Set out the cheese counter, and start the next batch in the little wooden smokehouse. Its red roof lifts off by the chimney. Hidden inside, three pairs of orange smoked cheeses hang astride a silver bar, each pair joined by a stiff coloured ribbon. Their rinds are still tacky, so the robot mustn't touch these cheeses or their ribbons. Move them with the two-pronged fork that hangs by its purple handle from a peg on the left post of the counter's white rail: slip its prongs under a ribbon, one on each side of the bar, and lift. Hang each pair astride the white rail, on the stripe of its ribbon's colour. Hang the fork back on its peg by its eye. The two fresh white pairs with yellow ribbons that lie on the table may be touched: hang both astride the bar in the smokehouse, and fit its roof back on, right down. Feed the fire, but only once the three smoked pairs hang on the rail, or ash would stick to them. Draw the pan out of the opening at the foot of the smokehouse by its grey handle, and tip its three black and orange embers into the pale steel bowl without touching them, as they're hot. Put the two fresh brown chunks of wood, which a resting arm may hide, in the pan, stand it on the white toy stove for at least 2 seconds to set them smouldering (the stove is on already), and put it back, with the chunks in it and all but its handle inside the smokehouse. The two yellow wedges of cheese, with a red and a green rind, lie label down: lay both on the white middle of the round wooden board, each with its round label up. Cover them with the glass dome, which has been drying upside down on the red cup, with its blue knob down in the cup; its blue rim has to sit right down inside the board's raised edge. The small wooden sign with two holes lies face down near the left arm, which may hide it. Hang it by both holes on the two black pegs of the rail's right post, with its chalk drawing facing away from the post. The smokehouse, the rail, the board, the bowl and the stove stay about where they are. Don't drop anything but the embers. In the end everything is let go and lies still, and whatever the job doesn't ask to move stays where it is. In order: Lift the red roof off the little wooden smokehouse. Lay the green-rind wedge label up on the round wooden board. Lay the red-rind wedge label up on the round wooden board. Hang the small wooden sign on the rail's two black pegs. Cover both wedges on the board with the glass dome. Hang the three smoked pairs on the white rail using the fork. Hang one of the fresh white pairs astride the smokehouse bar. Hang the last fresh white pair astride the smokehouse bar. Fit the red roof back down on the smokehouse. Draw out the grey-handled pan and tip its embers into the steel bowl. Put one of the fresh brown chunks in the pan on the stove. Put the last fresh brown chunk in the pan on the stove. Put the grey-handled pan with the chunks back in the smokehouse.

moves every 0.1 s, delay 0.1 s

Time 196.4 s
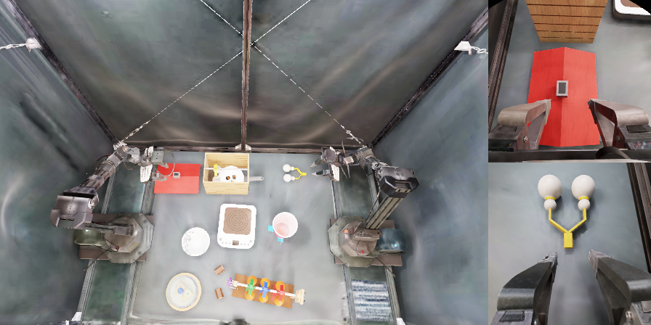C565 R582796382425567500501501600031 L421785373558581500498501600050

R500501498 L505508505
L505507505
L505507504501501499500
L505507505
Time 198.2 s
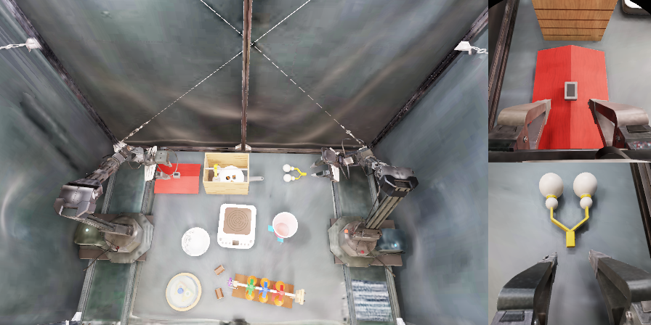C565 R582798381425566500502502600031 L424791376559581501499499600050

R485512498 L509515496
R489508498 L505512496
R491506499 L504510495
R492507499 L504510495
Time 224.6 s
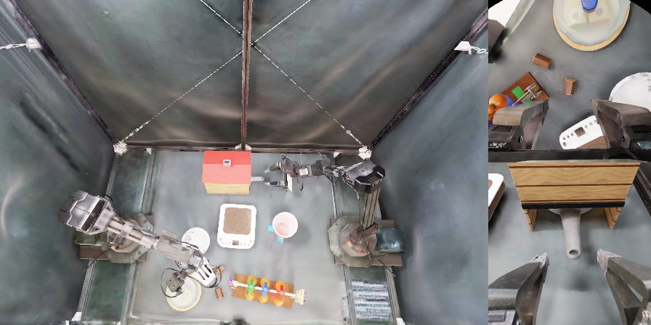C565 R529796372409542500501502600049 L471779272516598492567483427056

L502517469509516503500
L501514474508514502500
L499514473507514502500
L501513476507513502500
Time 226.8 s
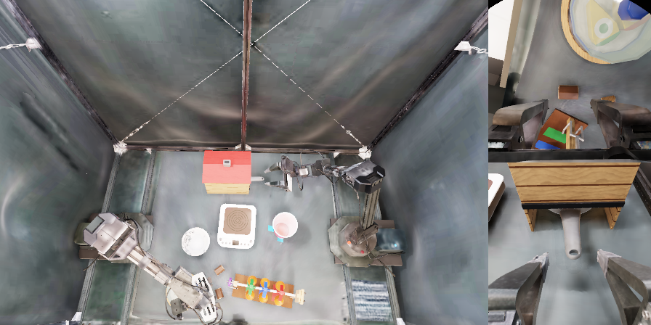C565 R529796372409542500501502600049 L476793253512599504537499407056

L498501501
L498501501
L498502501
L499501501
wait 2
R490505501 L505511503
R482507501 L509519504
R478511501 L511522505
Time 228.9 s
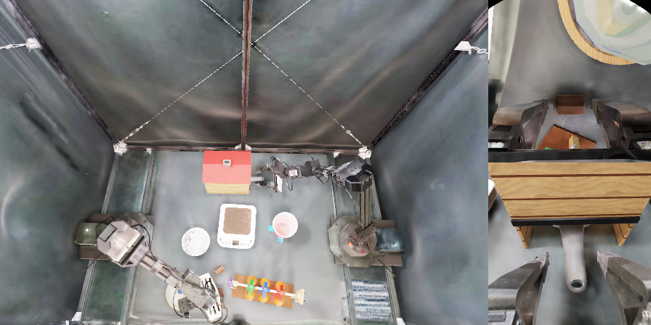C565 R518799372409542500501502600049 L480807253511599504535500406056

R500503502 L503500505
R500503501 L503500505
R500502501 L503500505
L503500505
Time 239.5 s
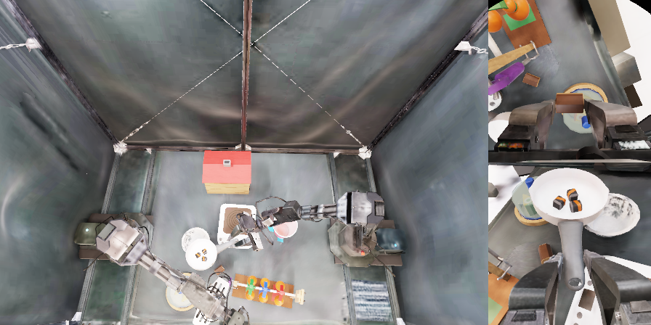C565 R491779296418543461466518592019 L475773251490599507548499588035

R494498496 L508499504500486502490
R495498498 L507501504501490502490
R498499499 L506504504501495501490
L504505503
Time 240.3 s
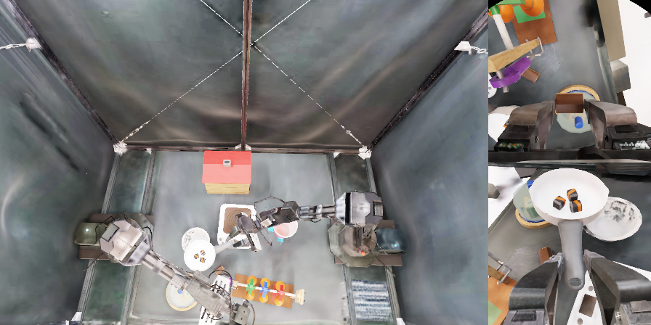C565 R489779295418542460464518592019 L476772251488599505535499593035

L503502503
L502502501
L500501500
hold
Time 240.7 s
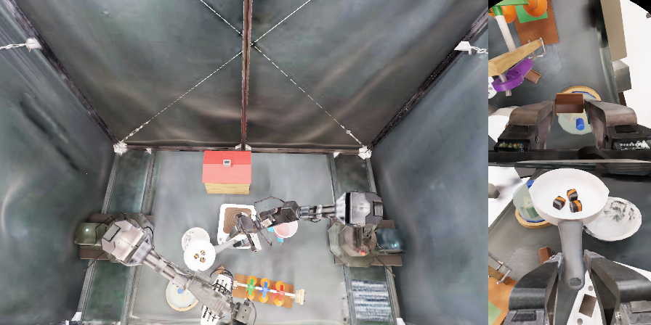C565 R489779296418542460464517592019 L477773252487599506535499594035

hold
R499497498493503496490
R498494497487506493490
R498492495483508491490
R498490495483509491490
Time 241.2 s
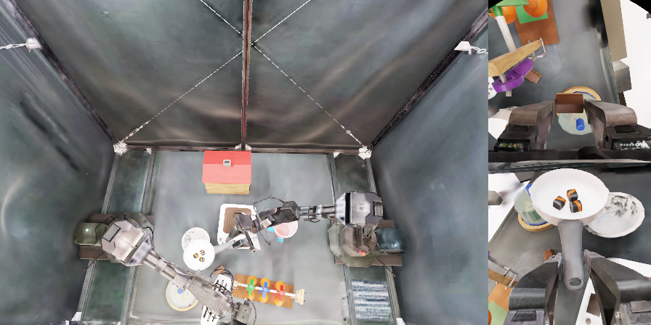C565 R489779295419543460471530591019 L477773252487599506535499594035

R498488494483509492490
R497484494484509493490
R497482495484508493490
R497482496483508493490
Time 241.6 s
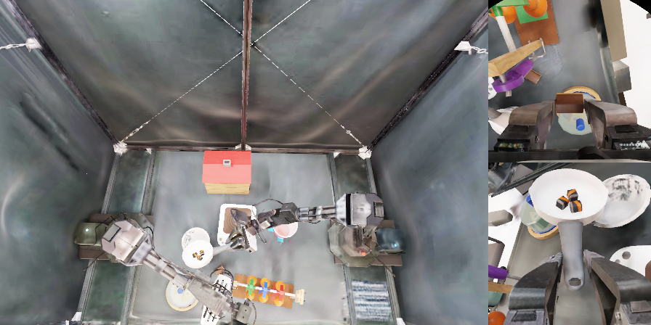C565 R488778293420545460488553584019 L477773252487599506535499594035

R497483497483509494490
R497483497484509494490
R496482498484509494490
R495482498484509493490
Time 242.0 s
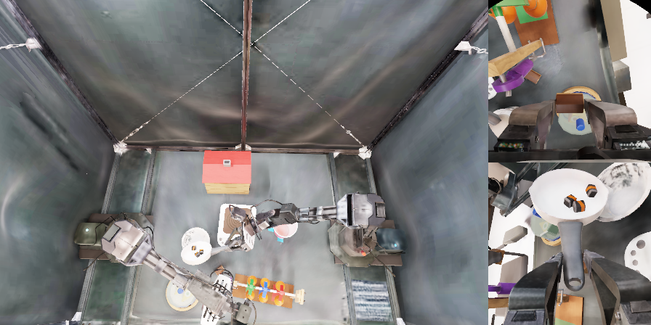C565 R486775292420544460505572570019 L477773252487599506535499594035

R495483500484509493490
R495484501484508494490
R495484503484508494490
R494484504483509494490
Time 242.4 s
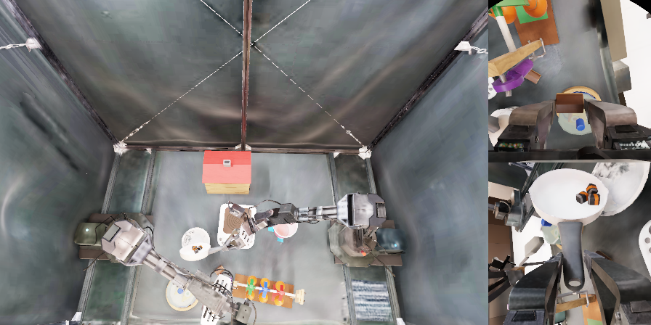C565 R485773292420545460522584550019 L477773252487599506535499594035

R494485507484510494490
R494487508484509494490
R494488510484509493490
R494488513484510493490
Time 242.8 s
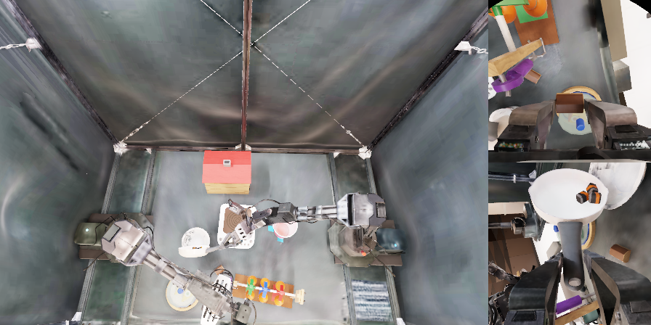C565 R483769293420544459535590526019 L477773252487599506535499594035

R494490513484510493490
R494491513484510492490
R494492513483509492490
R494493513484509492490
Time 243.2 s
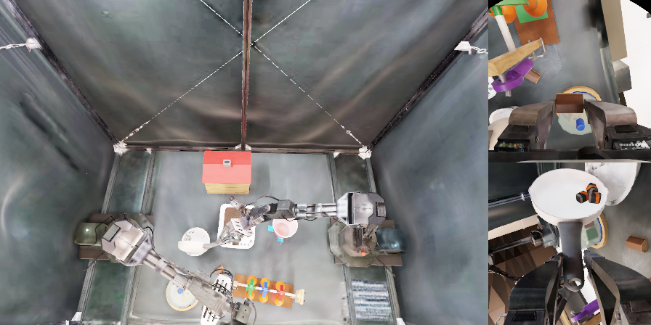C565 R480766296419543460547588500019 L477773252487599506535499594035

R495494514484509492490
R495493515484509492490
R496493515483509492490
R496494516484510492490
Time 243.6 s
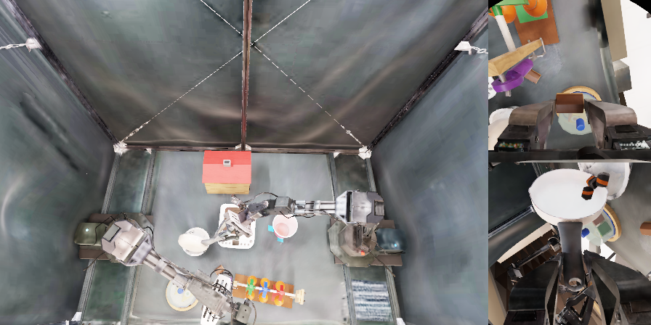C565 R479764299419542459555580474019 L477773252487599506535499594035

R497494515484510492490
R497494515484510492490
R498497512490506495490
R498497511491505495490
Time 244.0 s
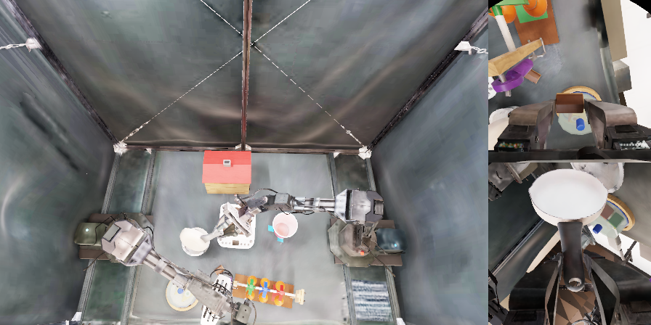C565 R478763303419542460558566452019 L477773252487599506535499594035

R499498512489506494490
R499496511490506495490
R499497512490507495490
R498496513489507495490
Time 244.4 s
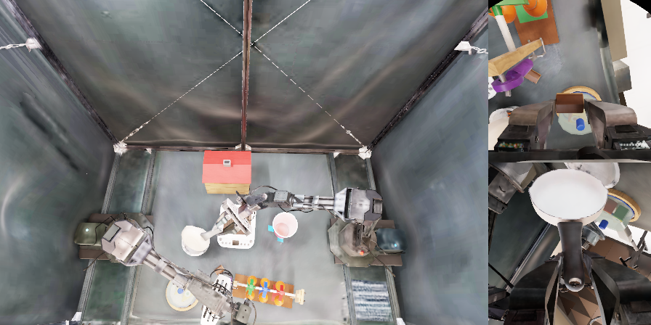C565 R477762305419542459559554440019 L477773252487599506535499594035

R498496512490507495490
R499497509494504497490
R500499506
R500498506
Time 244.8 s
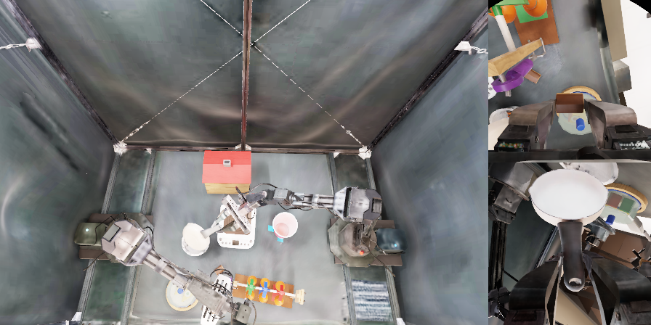C565 R477762308419542460557544431019 L477773252487599506535499594035

R499499506
R500499505
R500498505
R500499504
R500499504
hold
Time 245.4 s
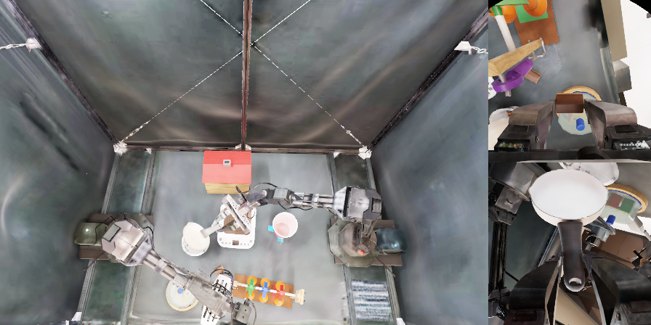C565 R477762308419542460557543430019 L477773252487599506535499594035

hold
hold
hold
R500499499519491510490
R500499500537482519490
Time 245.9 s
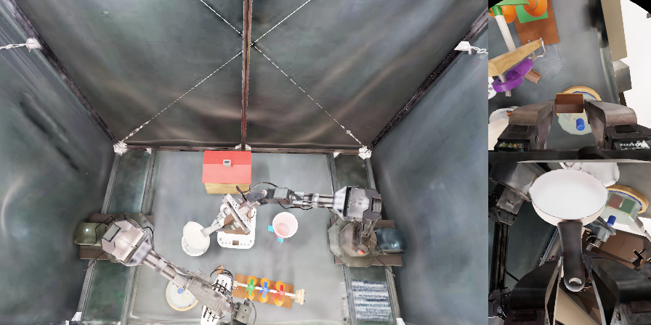C565 R477762309419542460558547433019 L477773252487599506535499594035

R500500499546477523490
R501500499548475523490
R500499499548475524490
R500498499549475525490
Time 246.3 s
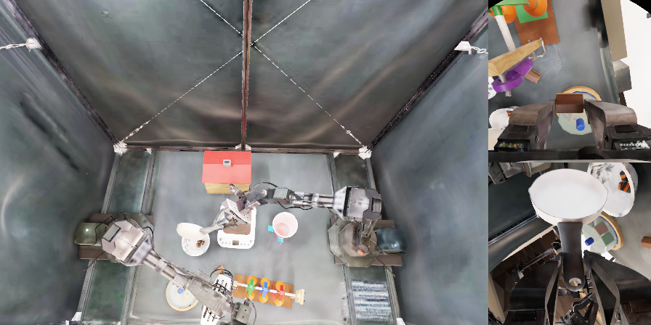C565 R477762309419543460551586489019 L477773252487599506535499594035

R500497500549475525490
R500498499548475524490
R500498499548475524490
R500498499549474525490
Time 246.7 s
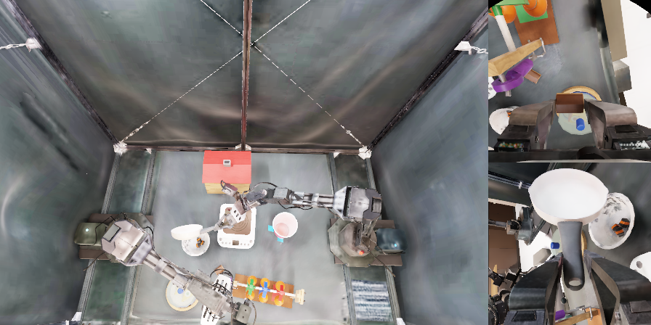C565 R477762308419543460516581556019 L477773252487599506535499594035

R512492506534480519490
R524487513518486512490
R530485519509490507490
R534491523508491506490
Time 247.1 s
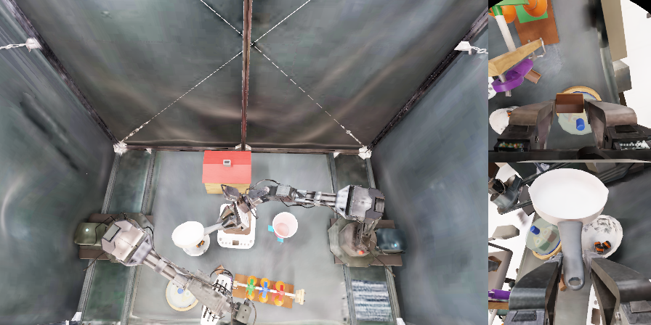C565 R481760310420542457483553583019 L477773252487599506535499594035

R537498521508491506490
R536502518508491506490
R535505518508491506490
R535510519508492505490
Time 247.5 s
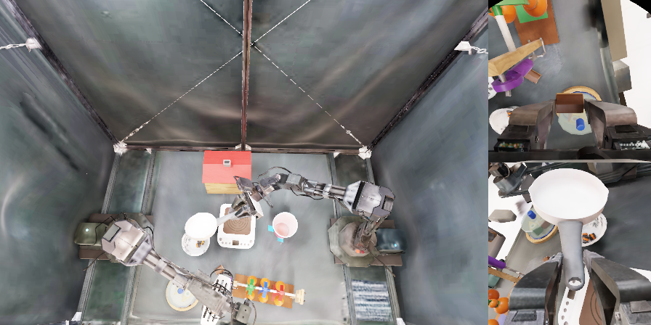C565 R493759319422541453470542586019 L477773252487599506535499594035

R534512518507492505490
R534516519507493505490
R533518519508492505490
R531520517508492505490
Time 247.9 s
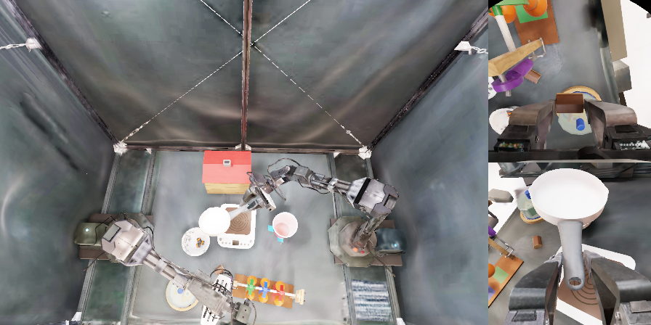C565 R502762326424541450460531586019 L477773252487599506535499594035

R529524517508493505490
R528531516508493504490
R525532515506493503490
R523535513506493503490
